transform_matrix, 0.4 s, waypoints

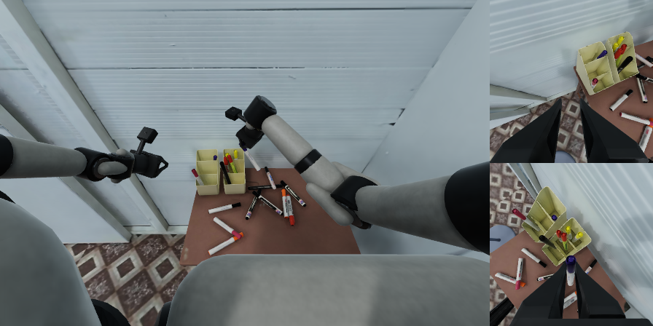R 589 65 221, 30 34 -89, 80 -60 4, 13. L 508 348 203, 66 -25 -71, -35 -94 0, 29. Base. Camera 63 58 665, 70 0 -72, 0 -100 0
right matrix: 0.514 0.802 0.303 0.589 0.725 -0.596 0.345 0.065 0.457 0.043 -0.888 0.221; gripper: 0.013
left matrix: 0.660 -0.353 0.664 0.508 -0.250 -0.936 -0.249 0.348 0.709 -0.001 -0.705 0.203; gripper: 0.029
base: 0.000 0.000 0.000

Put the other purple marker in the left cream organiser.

right matrix: 0.424 0.724 0.545 0.636 0.442 -0.690 0.573 0.207 0.791 -0.003 -0.612 0.271; gripper: 0.000
left matrix: 0.660 -0.352 0.663 0.508 -0.250 -0.936 -0.249 0.348 0.708 -0.001 -0.706 0.203; gripper: 0.030
